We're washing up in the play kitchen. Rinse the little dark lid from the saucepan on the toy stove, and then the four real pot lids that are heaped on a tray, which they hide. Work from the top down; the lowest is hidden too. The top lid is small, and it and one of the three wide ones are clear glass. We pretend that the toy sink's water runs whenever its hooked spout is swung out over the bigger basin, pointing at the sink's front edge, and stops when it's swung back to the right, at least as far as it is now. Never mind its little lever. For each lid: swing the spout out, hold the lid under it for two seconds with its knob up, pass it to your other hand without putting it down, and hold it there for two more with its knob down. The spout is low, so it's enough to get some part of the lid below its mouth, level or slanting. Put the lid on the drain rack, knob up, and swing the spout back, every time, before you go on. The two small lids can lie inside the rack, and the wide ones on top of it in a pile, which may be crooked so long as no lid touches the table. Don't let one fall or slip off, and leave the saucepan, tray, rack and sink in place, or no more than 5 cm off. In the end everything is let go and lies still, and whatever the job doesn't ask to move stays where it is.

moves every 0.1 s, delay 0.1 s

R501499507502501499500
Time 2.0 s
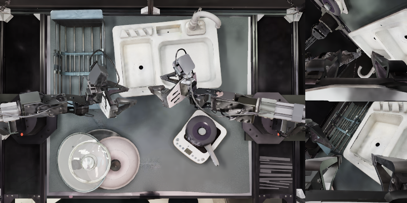C589 R501693268425559531437450441056 L484688259586549515454562563055

R503498514503502497500
R508495530507504493500 L505499501502500501500
R511488546510506490500 L511496503504500501500
R517483558512507486500 L527490506509501503500
R522482564512507483500 L540484508514502505500
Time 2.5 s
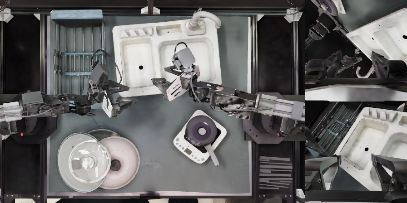C589 R505693278433564539430463439056 L486689260584551517451559564055

R529480564510506481500 L552484505517504509500
R534480562507505479500 L558485502517504511500
R540479557504502478500 L561490493515507514500
R544478552501499477500 L560494486515510515500
R549475544496494477500 L556498475513514516500
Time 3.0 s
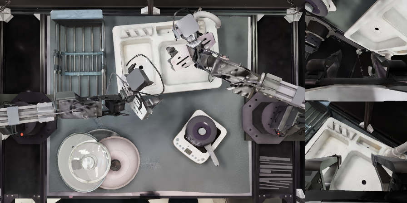C589 R520688303459576550421498438056 L508687262575561525449529581055

R551473539493491476500 L552501468510516516500
R552471530490486479500 L545504460507519516500
R550469522487482482500 L540505456506520515500
R541471514487481488500 L535504452504522512500
R534474509488482492500 L530504448502524511500
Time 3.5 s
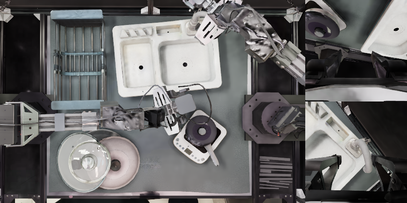C589 R543680316482593533441516421056 L528694248561578516470504595055

R520486506492488497500 L526502448500524509500
R511497504495493499500 L523502450500522508500
R502512505499497501500 L523504460499518504500
R499521505 L524505468499514502500
R498526505 L524504482499508499500
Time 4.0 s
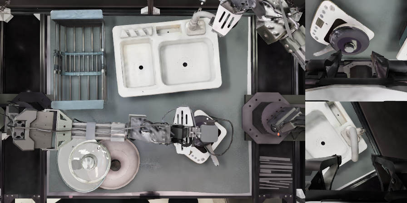C589 R550679318484597521455511411056 L538703229549587500502499600055

R498525505 L523502490499503497500
R499518504 L517493495499501496500
R500511503 L511487496499501496500
R501503502 L507482497500501496500
R501500502 L506481498500501496500
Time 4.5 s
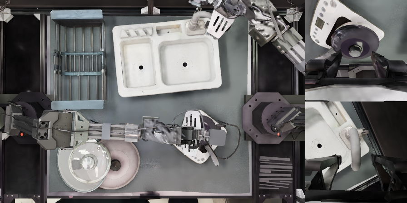C589 R549688319484596521455512411056 L544710226547588497507500600055

R501499502 L505480498500500496500
R501498502 L505480498500500495500
R501498502 L505479499499500495500
R501498502 L504480497499500495500
R500498502 L503481498500500496500
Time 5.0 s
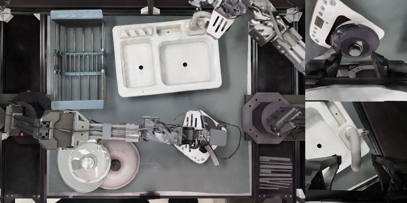C589 R549689319484596521455511411056 L545710226547588497507500600055

L503483499500500497500
R500498501 L502483499500500497500
R500498500 L501489497
L500494499
L500499499
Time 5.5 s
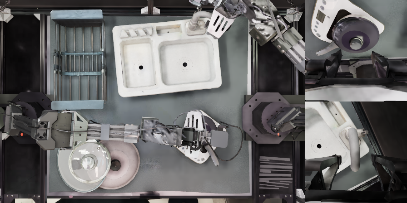C589 R549689319483596521455511411056 L546706226550587497507500600055

L500499500
hold
R500498499499502501476 L500503500
R499499497499504501476 L502506500
R497499494498510503486 L503514501
R495498491497516504500 L505522500
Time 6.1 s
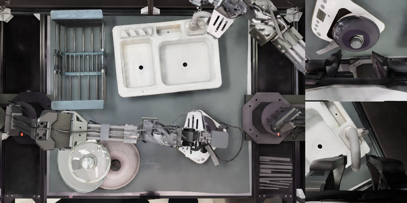C589 R549689319483596520452510413033 L546705226551586497507500600055

R492499488496520505500 L506529500
R490500484496521505500 L505537501
R487501483495522505500 L504534501
R485501483495522505500 L502529501
R484501485495521505500 L501524500
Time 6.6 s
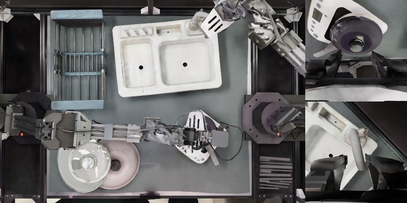C589 R546688315482596520425500434032 L548710225552585497507500600055

R483501485495521505500 L500521501
R482502487495521505500 L499519500
R480502489495522505500 L499518502
R481502492495519505500 L499519502
R481502494496517504500 L498519502500500503500
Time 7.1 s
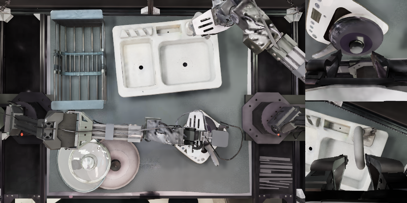C589 R540688311481596519407489464032 L549712225552585497507500600055

R485502496497512503500 L499514502
R488501497498507502500 L499509502
R491500498 L499506501
R493501498 L499502501
R494501498 L499502501
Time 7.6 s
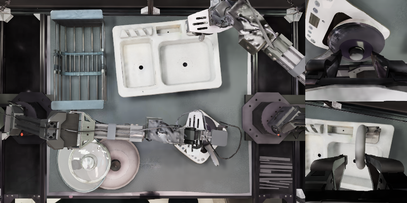C589 R537688310480596518403484479032 L549715225551586497507500600055

R494501498 L499502501
R494500499500500500523
R494500499500500500523
R496501499500499500514
hold
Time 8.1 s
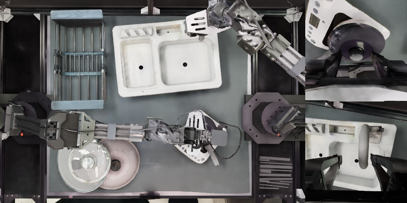C589 R536688310480596518404484479054 L548716225551586497507500600055

hold
hold
hold
R501498501 L500499500500500500460
R500497500 L500500500500500500460
R501487499 L500500500500500500460
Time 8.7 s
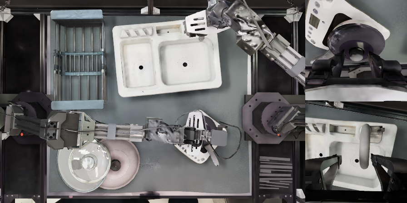C589 R535688310480596518404484479055 L548716225551586497507500600034

R503478498 L500500500500500500476
R504467497 L500500500500500500476
R505460496 L500501499500500500476
R504463496
R504471497
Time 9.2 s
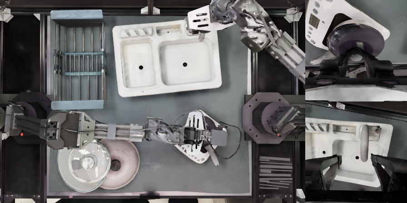C589 R536679309481597517403484479055 L548716225551586497507500600025

R503483498
R502489498
R503493499
R502494499
R502494500
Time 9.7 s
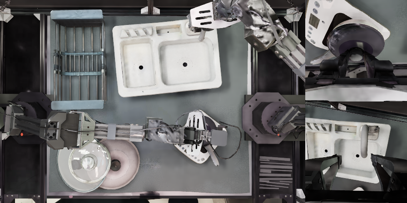C589 R537674309481597517403484479055 L549716225551586497507500600025

R502495499
R501497499
R501498500
hold
hold
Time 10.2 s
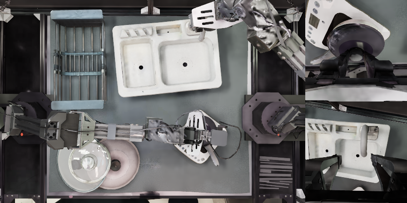C589 R537673308480596518404484479055 L549716225551586497507500600025

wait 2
R503498496500502502500 L500498500
R505496492500504505500 L500494500
R513490482499509513500 L500487500
R520488474497512519500 L500481500
R527483467496516524500 L500471503
R529483464495519527500 L502463507
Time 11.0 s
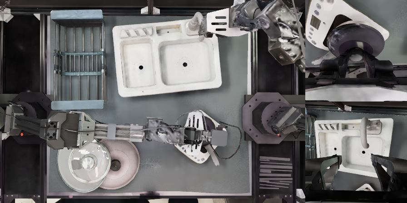C589 R541667301465591520406467488055 L548715225549587497507500600025

R529482461495519529500 L501455518
R529483461494519529500 L500448528500499496490
R528485463494518528500 L496447543500496495490
R525488465494517526500 L493450551500494494490
R518494475494513520500 L487460559500490493490
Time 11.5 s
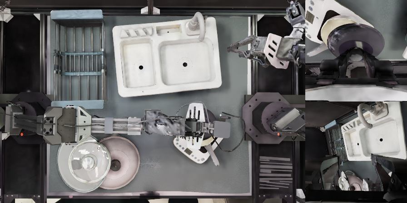C589 R555654284435569531431429513055 L546705235548588498505500600025

R513499483495509514500 L482471562501487493490
R505506493495505507500 L479478564501485493490
R500509499495503502500 L478480564501484493490
R498512503495501499500 L478482565502484493490
R497511503496500499500 L478483566502484493490
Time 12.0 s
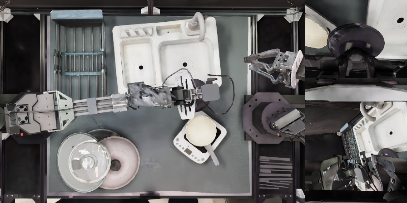C589 R561649277427557537446418521055 L538701262552585509485499599025

R497511504496500499500 L481483564502485493490
R497512504496500498500 L483485562502486493490
R498510504497500498500 L493486556501489494490
R498508503 L502486549501492495490
R499504502 L512488540501496496490
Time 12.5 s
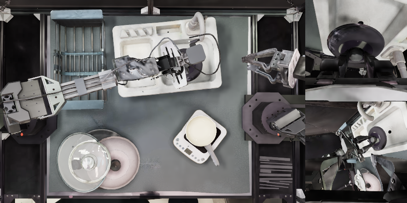C589 R560652278427559535446419523055 L531700288554582521464499593025

L518495534
L517496524
L514494517
L509492509
L505491504
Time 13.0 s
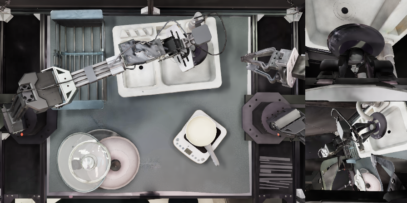C589 R560652278428560535445420524055 L536701300554581523462500592025

L503490502
L502491502
L502490502
L502492502
L501496502
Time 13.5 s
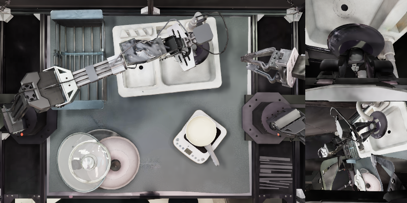C589 R560652278428560535446420524055 L537699301555580523462500593025

L500497500
hold
hold
hold
hold
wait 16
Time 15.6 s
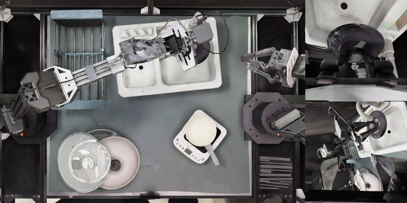C589 R560652278428560535445420524055 L537698301555580523462500593025

hold
L500500498
L499500497
L494498490498500500490
L490494482
L485490471494505501490
L483487462491509501490
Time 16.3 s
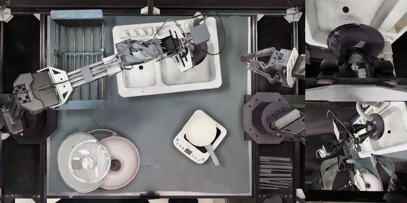C589 R560652278428560535445420524055 L534697298555581521463501593025

L481487465487518502490
L482487469483524502490
R498501499 L481487477480529498490
R496501499 L480484485478530493490
R485503494 L480479487479527483490
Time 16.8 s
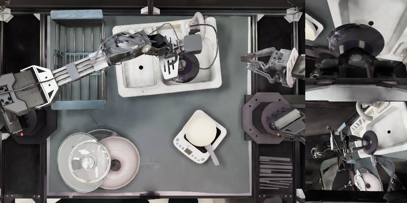C589 R560652278428560535445420524055 L526692284555582485496521598025

R475507490 L481478484480525476490
R460511482 L480481481483518470490
R452514479 L479483480484513466490
R446514478503498499500 L479484480489505463490
R445515479504498499500 L478485481492498461490
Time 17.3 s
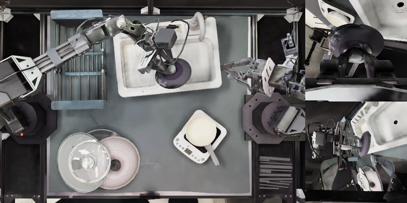C589 R545656271427560533447420528055 L517683277572548449540530586025

R446514481504499499500 L480488484495491464490
R448513483504499499500 L482490485497487467490
R453509489504499501500 L486495488497487476490
R458507494504499502500 L491497490497489483490
R466507503503499502500 L496501492497495491490
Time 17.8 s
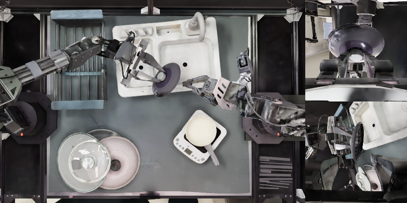C589 R523666263429562533444422527055 L509677272591506460540508592025

R472506507503499502500 L499504495497498497490
R479503510502500503500 L500506497497500500490
R484500511501501503500 L501505497
R490494509501501503500 L501506497
R494491507501501503500 L501507497
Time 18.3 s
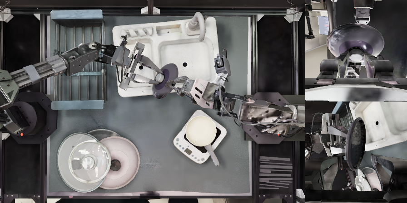C589 R513673264429562533443422525055 L507676271593501464536506593025

R497488505501501504500 L501507497
R499488504501501504500 L502506498
R500488504502501503460 L501507499
R500489504502501502460 L501505500
R500489504502500502460 L500504500
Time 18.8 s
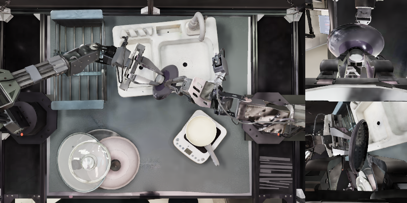C589 R512673265429562533444421525032 L508676270593500463537508593025

R500490503501501502478
R500493503501500502489
R500493503501500502489
R500494502500500502489
R500495502
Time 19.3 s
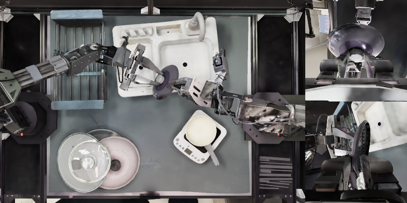C589 R512672265428561534444421525012 L508677270593500463537508593025

R499495501
R499495501
R499495501
R500496501
R500496501
R499496500
R500497500
R500497501
R500498501
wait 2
L500503500
L500503500
L500503500
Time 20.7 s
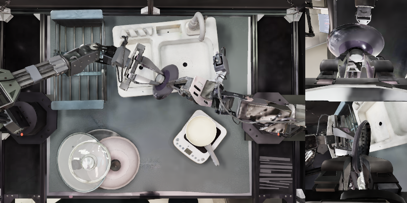C589 R511671265428560534445420525012 L508676270593499463537508593025

L500503500
L500503500
L501503499
L500503500
L500503500500500501531
L500503500500500501531
L500503500500500500526
R499511497500499497490 L501501498500500500507
R499511496500499497490 L502499498
R499511496500499497490 L502499498
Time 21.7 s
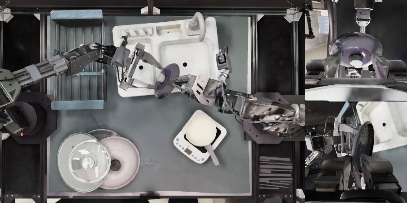C589 R512668266426558535448418525012 L507677271593501463536508593055

R499510496 L501499497
R500508497 L501498498
R500506496 L501498499
R501505497 L498497502
R501505497 L495497504
